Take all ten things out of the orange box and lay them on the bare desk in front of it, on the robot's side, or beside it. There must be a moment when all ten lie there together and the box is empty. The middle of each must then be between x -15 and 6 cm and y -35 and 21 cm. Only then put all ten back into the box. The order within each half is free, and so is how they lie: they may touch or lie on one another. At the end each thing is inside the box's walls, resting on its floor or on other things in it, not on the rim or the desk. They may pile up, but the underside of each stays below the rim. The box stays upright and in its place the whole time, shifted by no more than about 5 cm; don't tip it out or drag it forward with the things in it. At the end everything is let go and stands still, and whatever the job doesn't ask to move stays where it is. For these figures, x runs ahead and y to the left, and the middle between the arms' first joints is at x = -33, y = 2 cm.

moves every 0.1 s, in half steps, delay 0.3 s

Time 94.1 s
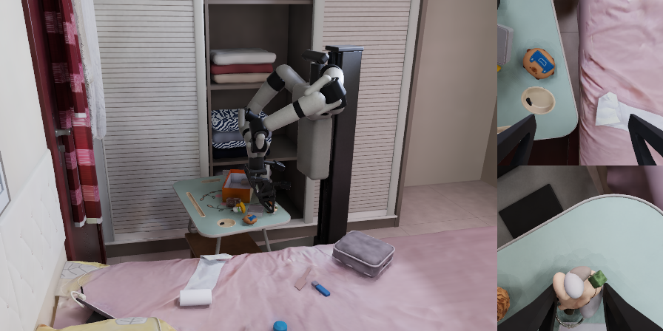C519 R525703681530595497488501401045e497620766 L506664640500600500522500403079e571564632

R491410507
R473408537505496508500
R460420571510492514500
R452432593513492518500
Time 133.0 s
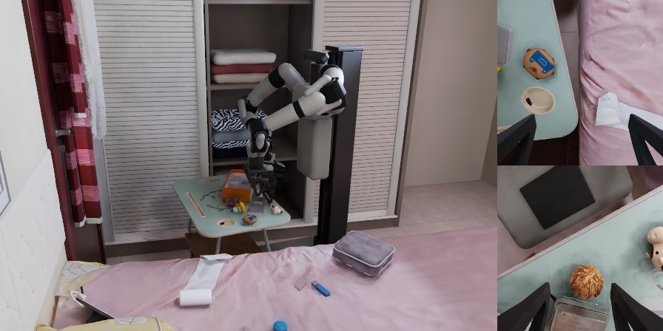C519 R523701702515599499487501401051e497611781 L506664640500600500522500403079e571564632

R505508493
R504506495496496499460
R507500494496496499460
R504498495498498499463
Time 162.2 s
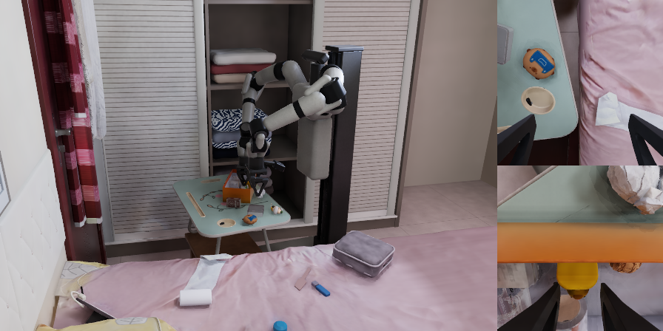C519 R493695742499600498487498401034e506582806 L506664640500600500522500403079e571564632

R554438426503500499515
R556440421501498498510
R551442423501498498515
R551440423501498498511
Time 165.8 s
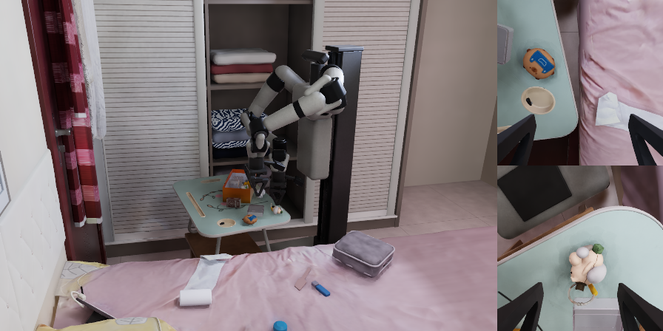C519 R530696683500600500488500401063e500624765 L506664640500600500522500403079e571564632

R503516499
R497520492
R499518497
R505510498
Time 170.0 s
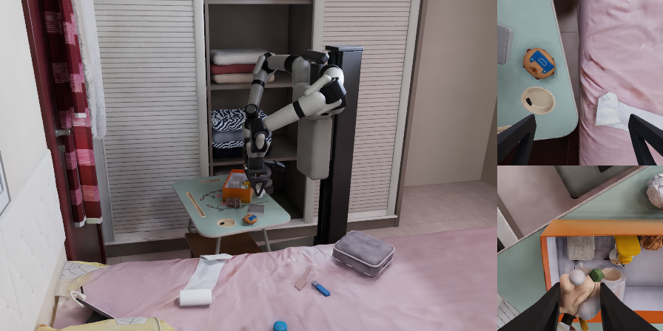C519 R499680757500600500486500401032e521563813 L506664640500600500522500403079e571564632

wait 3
R498512499
R500524500
R502524501
R504526501
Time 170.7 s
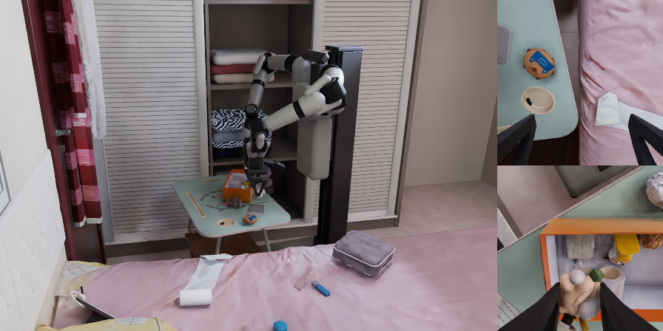C519 R499679757499600499486499401032e521563812 L506664640500600500522500403079e571564632

R500530500
R502534501
R503526499
R502526501e489524502
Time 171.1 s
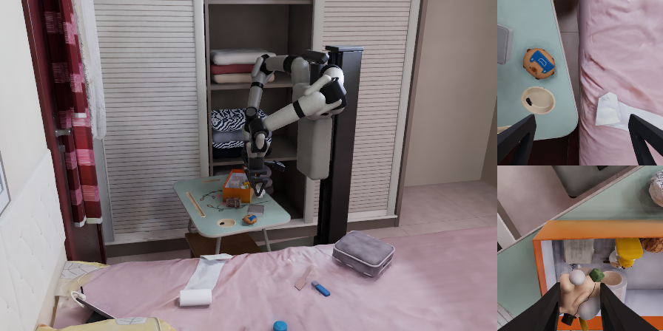C519 R499684757499600499485499401032e518566811 L506664640500600500522500403079e571564632

R500530500e487528501
R503534503
R503534508
R503532499
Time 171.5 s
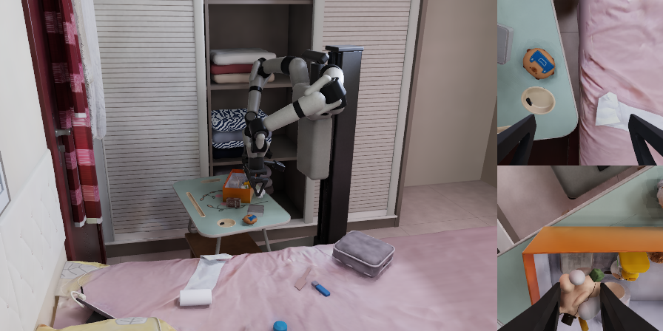C519 R499689755499600498486498401032e515570810 L506664640500600500522500403079e571564632

R501524496
R501516498
R499506497500500500514
R496504499500500500512
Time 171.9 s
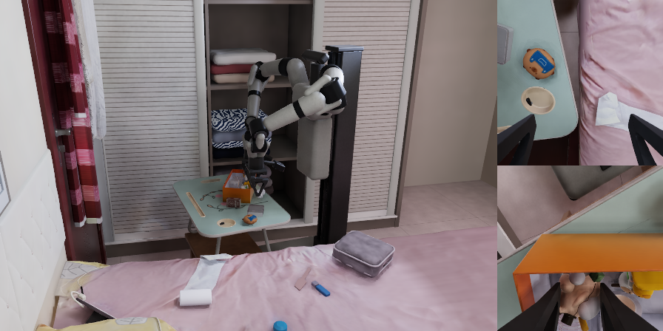C519 R499695757500600499485499401032e513573810 L506664640500600500522500403079e571564632

R496486499500500500511
R498472499
R500442500
R499422504
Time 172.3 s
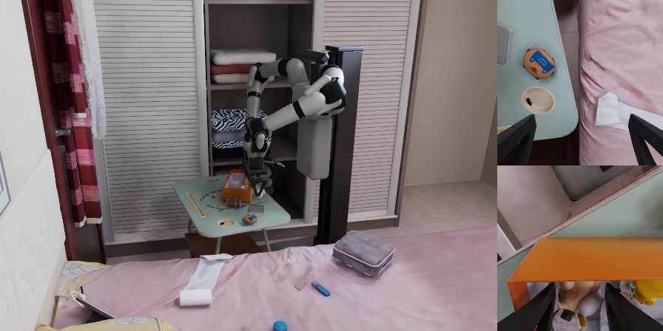C519 R499696757500600499486499401042e512573809 L506664640500600500522500403079e571564632

R500414477499500502518
R502418449497500501518
R509428424494498500534
R505434414493498502526
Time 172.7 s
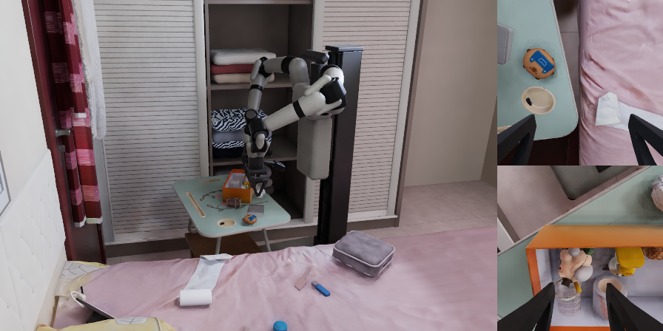C519 R499684755500600499486499401047e517567812 L506664640500600500522500403079e571564632

R506464449496498500514
R502488484
R500502504
R500504504
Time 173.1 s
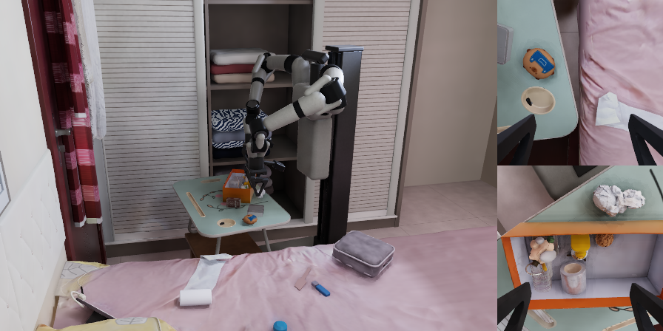C519 R501670741499600494487494401084e520563812 L506664640500600500522500403079e571564632

R502504505
R502502505
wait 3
R497504497e491504495
R492512482502500501500e472512483
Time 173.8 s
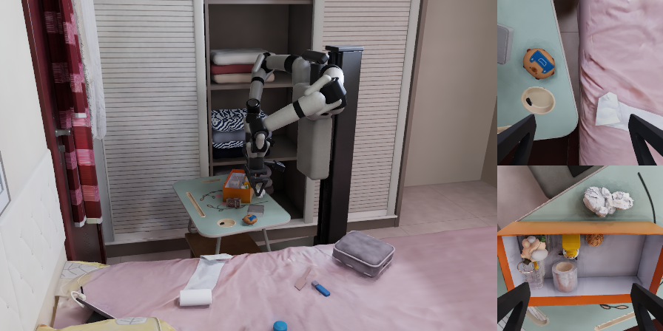C519 R501669740499600493488493401085e518563810 L506664640500600500522500403079e571564632

R484524458504498501500e447524465
R485532428502494501500e427540445
R486538403499494502500e418550428
R498542382496494500500e419562414
R512538361493494502500e426570401
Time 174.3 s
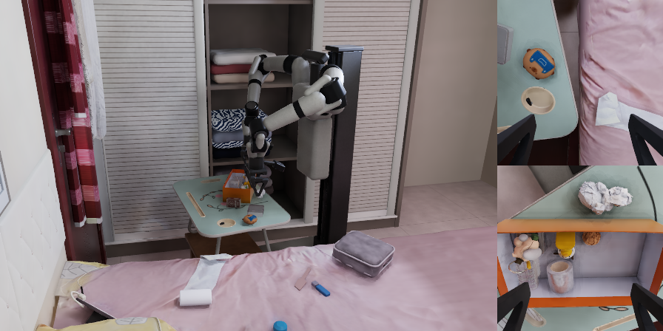C519 R498672735498600496488495401085e513566806 L506664640500600500522500403079e571564632

R525532349492496499500e438572393
R542522345489498496500e451572392
R550512352487500495500e468564398
R553504372489500496500e480554411
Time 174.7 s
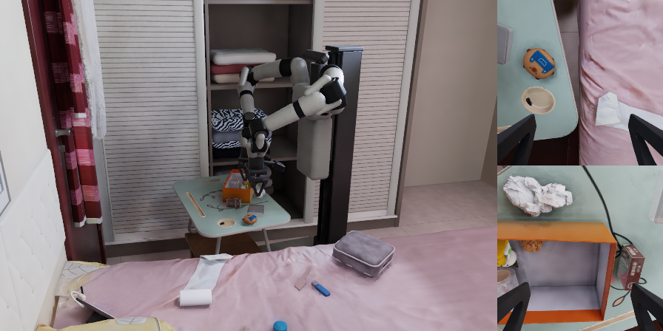C519 R497681709497600493490492401085e497579787 L506664640500600500522500403079e571564632

R546498402491500496500e490542430
R532496439493500497500e497526458
R514498473e498512482
R501500492
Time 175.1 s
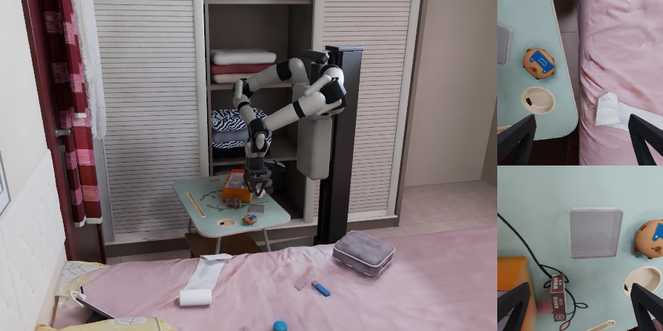C519 R505682683499599485490485402085e492589771 L506664640500600500522500403079e571564632

R498500495
R500498496
hold
hold
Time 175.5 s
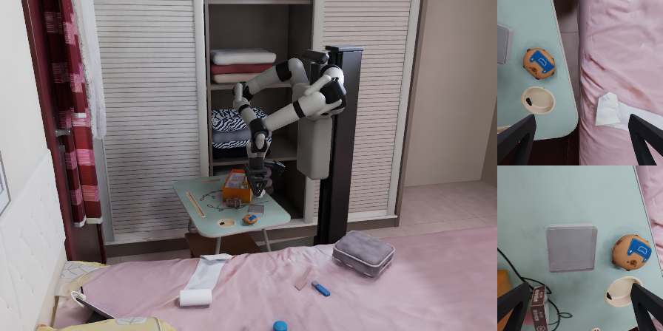C519 R507682681500599484490484402085e491591767 L506664640500600500522500403079e571564632

hold
hold
hold
R491508501
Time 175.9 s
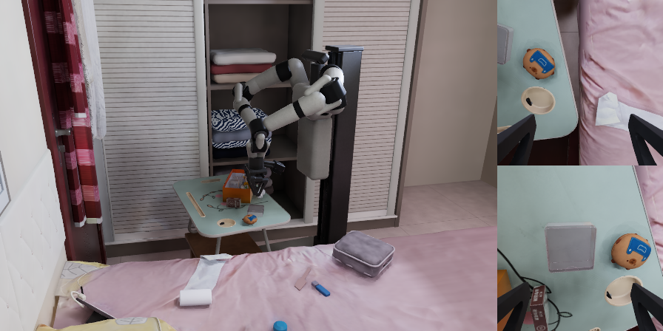C519 R507682681499599484490484402085e491592767 L506664640500600500522500403079e571564632

R482516502
R481516504
R489518500
R494524498
R496530499
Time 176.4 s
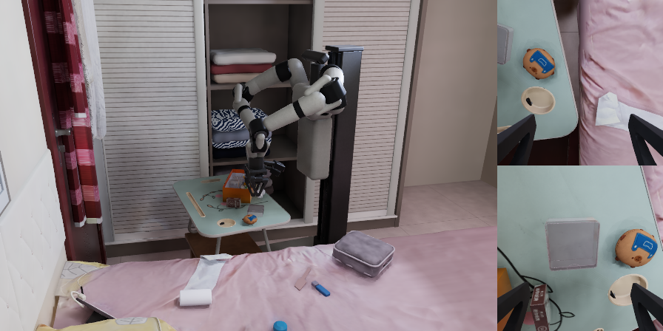C519 R504684681500599485488485402085e491593767 L506664640500600500522500403079e571564632

R500528496
R503530497
R503518499
R505518498
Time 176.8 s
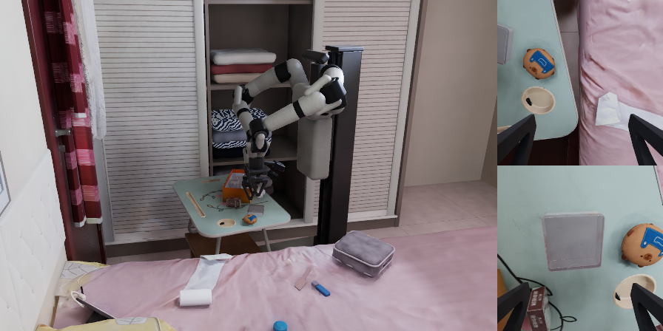C519 R502689681499599484487484402085e491595767 L506664640500600500522500403079e571564632

R504524495
R505532498
R507520498
R506518496
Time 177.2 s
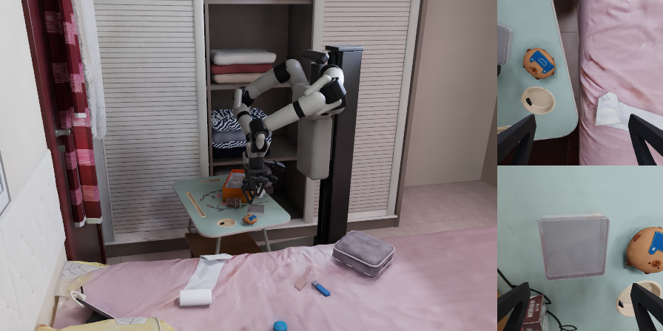C519 R502693681499599484487484402085e492598766 L506664640500600500522500403079e571564632

R504524495
R504520500
R507518498
R504522495
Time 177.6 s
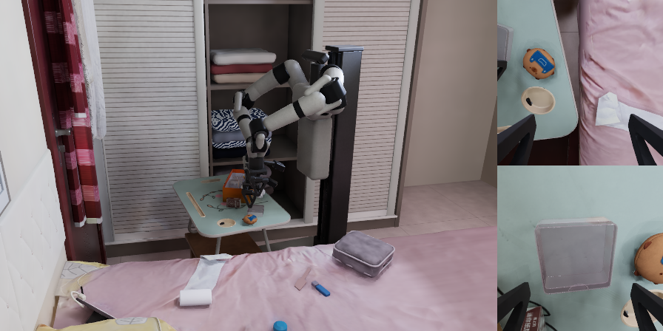C519 R501698681499599484487484402085e492601765 L506664640500600500522500403079e571564632

R503518497
R507512498
R505508493
R504506495498498499460
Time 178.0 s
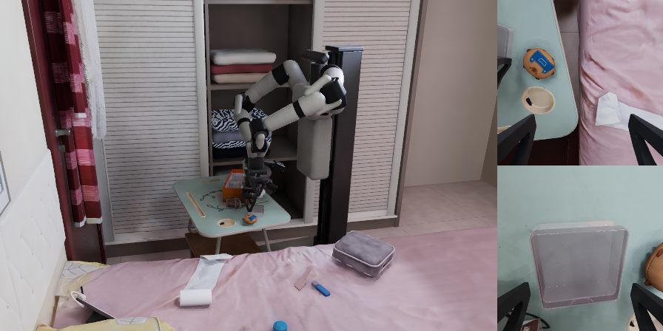C519 R502702682500599484487485402085e493603764 L506664640500600500522500403079e571564632

R505502498498498499460
R503500497498496499460
R503500497500496500460
R503500499499498502460
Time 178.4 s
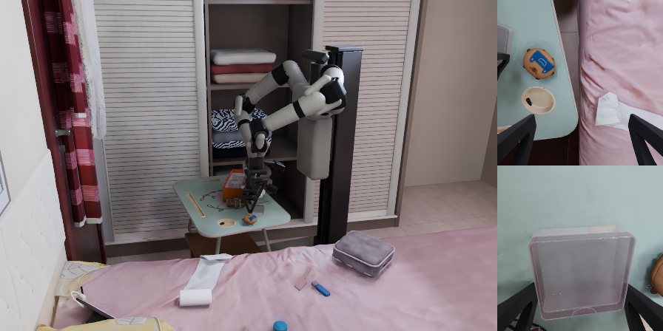C519 R502704682500599484487485402066e493605764 L506664640500600500522500403079e571564632

R501500498499498502460
R499482497
R501466498
R496440511
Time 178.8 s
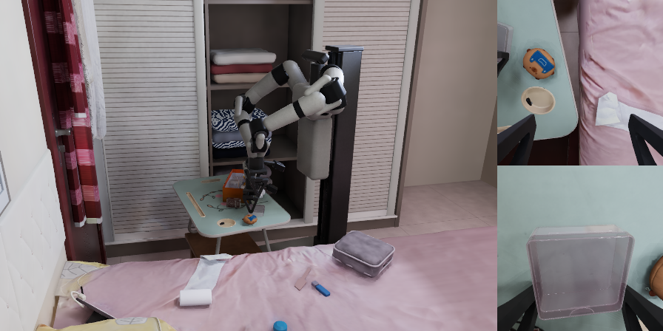C519 R502704681500599484488484402066e493604764 L506664640500600500522500403079e571564632

R482426530
R462426560501506503490
R452432582501506503490
R449438594503506503490
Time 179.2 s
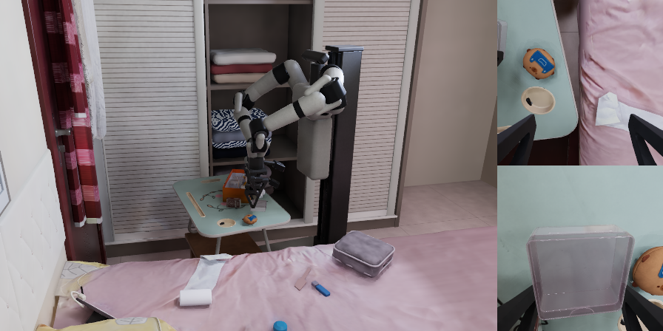C519 R504696682501599483490483402066e492599767 L506664640500600500522500403079e571564632

R454438594503506503490
R473460554
R488486521
R504498500
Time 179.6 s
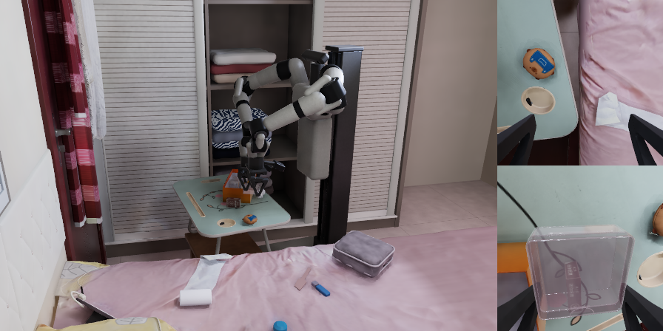C519 R496682697499599484487484402066e493586780 L506664640500600500522500403079e571564632

R504500500
R504500500
R504498500
R504500500
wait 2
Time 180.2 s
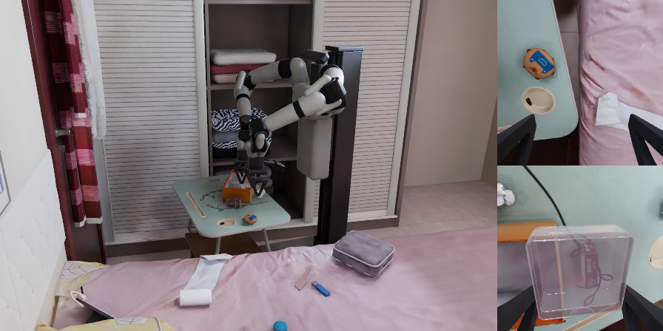C519 R492679702497599485486484402066e496580786 L506664640500600500522500403079e571564632

hold
R483506534e510490523
R452516604499500502490e532470563
R440520636e542464576
R447510589504508506490e528478545
R477498521
R495494492
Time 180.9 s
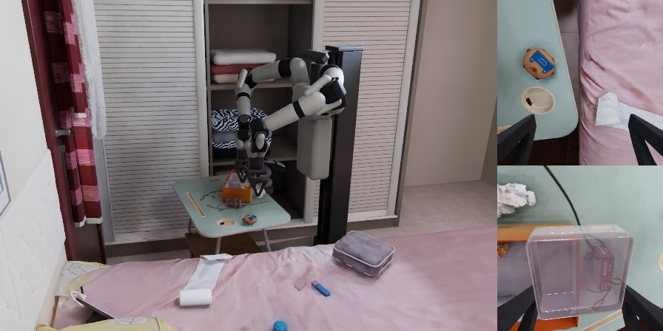C519 R491681713500599483488483402066e498578791 L506664640500600500522500403079e571564632

R496496494
R495496496
R495496496
R494498498
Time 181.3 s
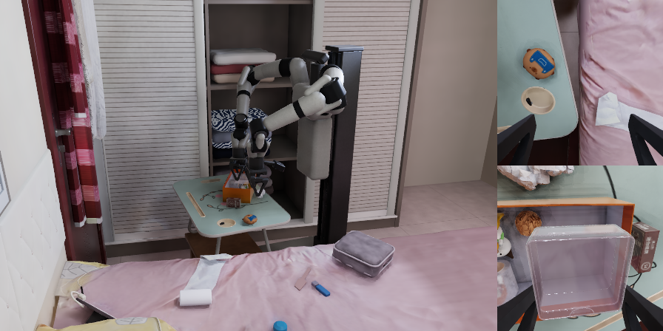C519 R487682720498599485485485402066e501575796 L506664640500600500522500403079e571564632

R496498499
hold
hold
hold
hold
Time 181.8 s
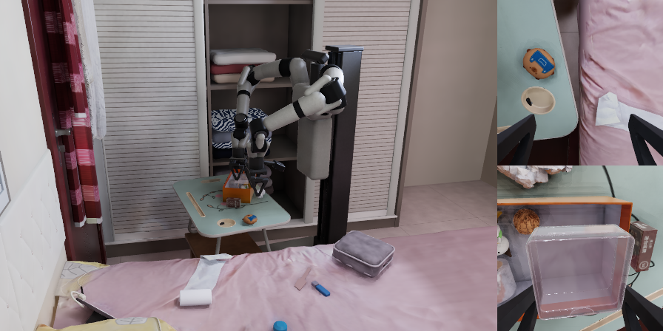C519 R486682720498599485485484402066e501576795 L506664640500600500522500403079e571564632

R498512499
R499524497
R498526499
R500530504
R503532503
R505536504
R505536504
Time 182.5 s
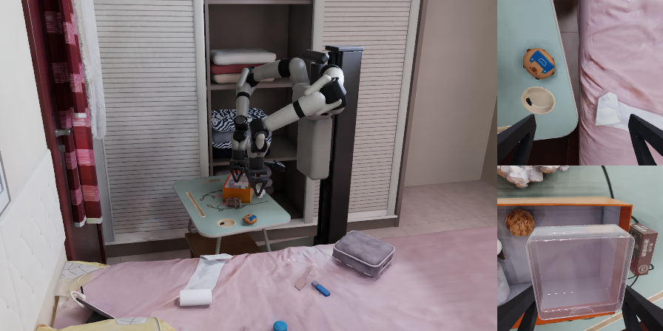C519 R486684719497599484487484402066e500578794 L506664640500600500522500403079e571564632

R506536507
R506526507
R507526505
R505532504
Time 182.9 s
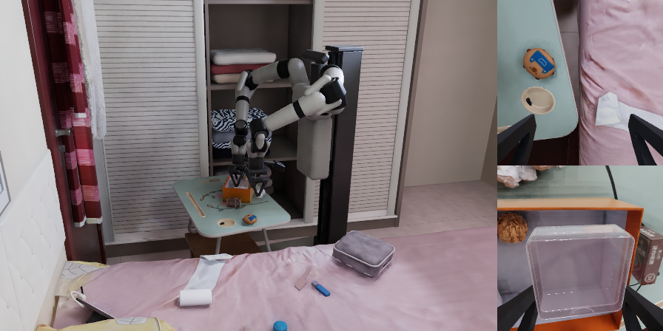C519 R486690718497599483486483402066e498581793 L506664640500600500522500403079e571564632

R506538507
R509538505
R507536505
R509536505
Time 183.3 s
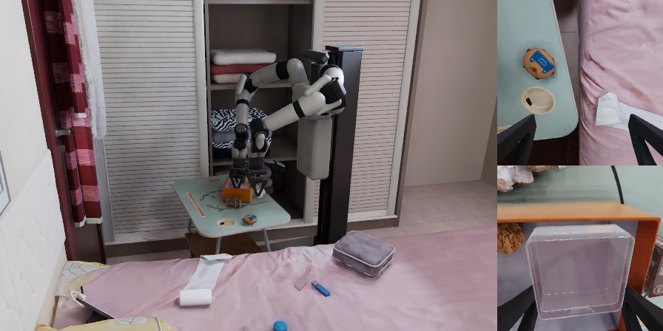C519 R486694718497599483486483402066e497585792 L506664640500600500522500403079e571564632

R508530507
R506522507
R502512505501500498514
R500508506501500498508
